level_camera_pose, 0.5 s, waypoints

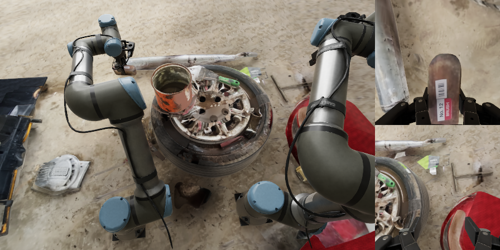R 507 632 655, -17 93 33, 98 14 13, 76. L -381 910 917, 0 100 0, -6 0 -100, 47. Camera 1053, -2 86 51, 100 2 0
R627658414483593533598514513076 L405728479500600500494500400047

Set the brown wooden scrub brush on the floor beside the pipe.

R627658414483593532598514513076 L403756480500600499494500400006
